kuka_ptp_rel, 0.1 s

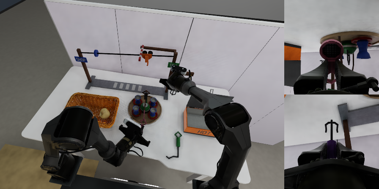R joints 31 114 -86 -38 45 68, 465 -136 159, 57 -14 -81, 25 97 1, 17. L joints -82 114 -31 -65 -59 11, 221 13 83, 83 -32 -45, 36 93 0, 11. Camera -95 -26 758, 62 8 -78, 17 -98 3

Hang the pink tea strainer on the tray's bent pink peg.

R: PTP_REL {A1 -0.29, A2 0.70, A3 -1.14, A4 0.34, A5 0.20, A6 -0.62}
R: GRIP(0.0)
L: GRIP(0.0)
